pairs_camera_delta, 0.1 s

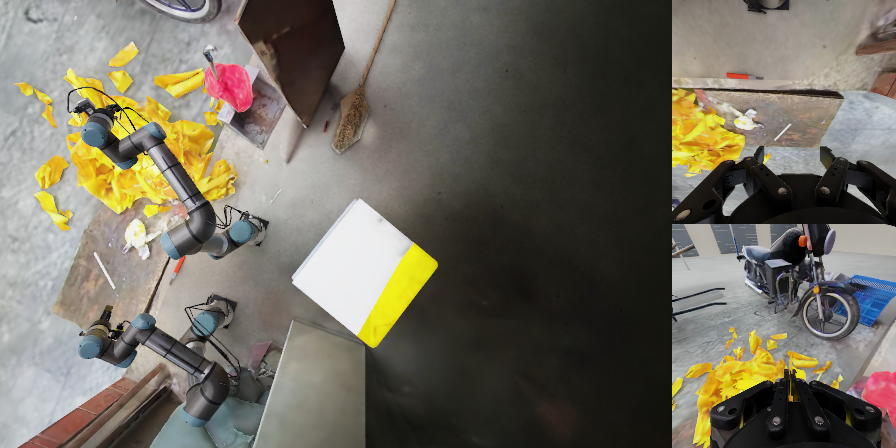R -946 -482 1372, -34 -58 74, 87 -49 2, 4. L -1034 422 1480, -44 -10 89, -33 94 -5, 87. Camera 2109, 0 -4 -100

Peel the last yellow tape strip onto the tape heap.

R: position x=-112 y=-3 z=+57 rotation rx=-0.5 ry=+0.2 rz=-8.0 grip=-4 | L: grip=+1
